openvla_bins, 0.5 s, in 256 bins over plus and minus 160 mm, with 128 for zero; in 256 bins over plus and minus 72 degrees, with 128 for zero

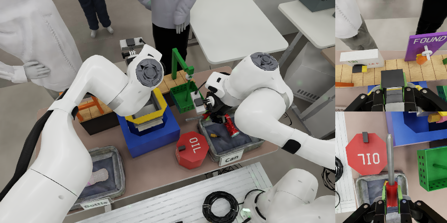R 161 16 799, -25 42 87, -29 -89 35, 21. L -136 -153 806, -27 -17 95, 92 -34 21, 27. Camera 988, 0 -50 -86

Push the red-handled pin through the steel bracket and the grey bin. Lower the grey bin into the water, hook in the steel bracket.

128 128 128 128 128 128 0 126 148 170 132 127 128 0
